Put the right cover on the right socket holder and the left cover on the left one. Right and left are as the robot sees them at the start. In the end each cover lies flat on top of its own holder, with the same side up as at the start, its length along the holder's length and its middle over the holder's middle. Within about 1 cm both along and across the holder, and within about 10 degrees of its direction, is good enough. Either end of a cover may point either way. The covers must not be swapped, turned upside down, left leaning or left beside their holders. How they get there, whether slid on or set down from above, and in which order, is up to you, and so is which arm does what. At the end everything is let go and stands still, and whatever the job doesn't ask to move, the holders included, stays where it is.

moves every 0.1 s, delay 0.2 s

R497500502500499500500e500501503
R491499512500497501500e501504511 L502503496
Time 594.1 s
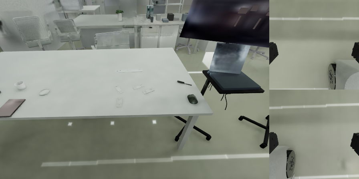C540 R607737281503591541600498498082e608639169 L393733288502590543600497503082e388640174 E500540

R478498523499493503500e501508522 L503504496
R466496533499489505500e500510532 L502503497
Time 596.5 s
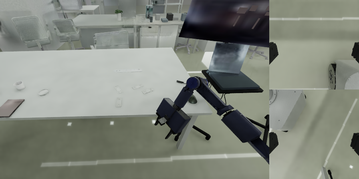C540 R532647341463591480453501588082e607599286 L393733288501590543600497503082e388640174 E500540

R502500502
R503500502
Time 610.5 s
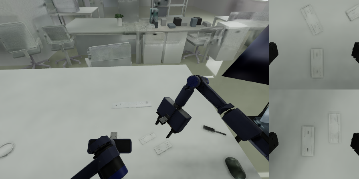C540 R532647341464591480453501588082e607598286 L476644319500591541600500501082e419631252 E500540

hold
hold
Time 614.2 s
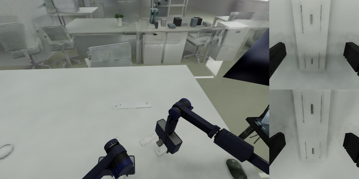C540 R539680336499600500455499589065e607605281 L479680302501600500600499503064e421635243 E500540

R500503499 L500503500
R500503499 L500502499
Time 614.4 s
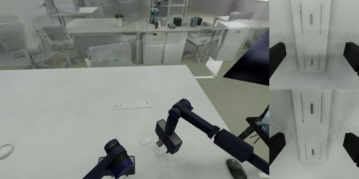C540 R539681336499600500455499589065e607605281 L479681302501600500600499503064e421635243 E500540

R500503500 L500502499
R500503500 L500503500
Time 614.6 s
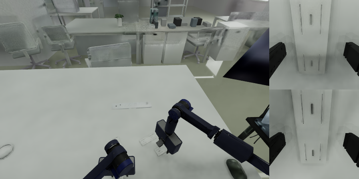C540 R539681336499600500455499589065e607606281 L479681302501600500600499503064e421636243 E500540

R500503500 L500503500
R500503500 L500503500
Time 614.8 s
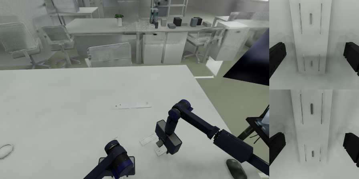C540 R539682336499600500455499589065e607606281 L479682302501600500600499503064e421636243 E500540

R500502499 L500502500
R500502499 L499502500
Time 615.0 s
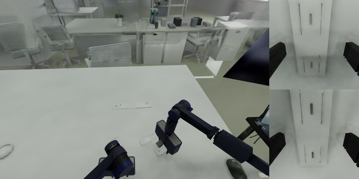C540 R539683336499600500455499589065e607606281 L479682302501600500600499503064e421636242 E500540

R500503500 L500503500
R500503500 L500503500
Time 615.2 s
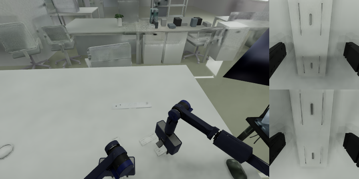C540 R539683336499600500455499589065e607606281 L479683302501600500600499503064e421636242 E500540

hold
hold
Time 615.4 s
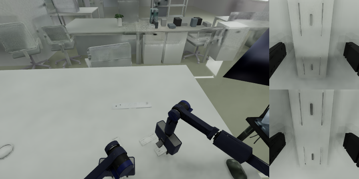C540 R539683336499600500455499589065e606606281 L479683302501600500600499503064e421636242 E500540

hold
hold
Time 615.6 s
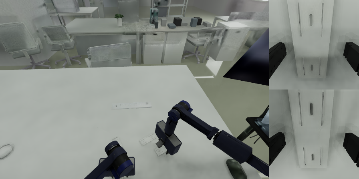C540 R539683336499600500455499589065e606606281 L479683302501600500600499503064e421636242 E500540

R500503499 L500502500
R500505500 L499504500
R500505500 L500505500
R500504500 L500504500
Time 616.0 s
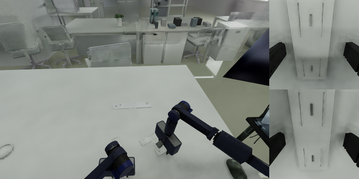C540 R539685336499600500455499589065e606606280 L479684302501600500600499503064e420636242 E500540

R500502500500500500460 L500502499500500500461
R500501499500500500460 L500501499500500500461
